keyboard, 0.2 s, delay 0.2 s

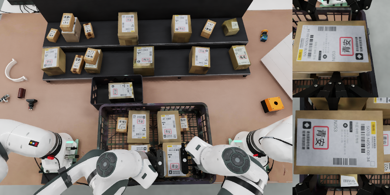R 189 839 6, -14 99 0, -2 0 100, 79. L 59 838 -3, 52 86 1, 1 0 -100, 0. Camera 1040, -1 94 34, 100 1 0

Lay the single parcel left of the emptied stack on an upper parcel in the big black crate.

R> f10 L> d1 f10 w1
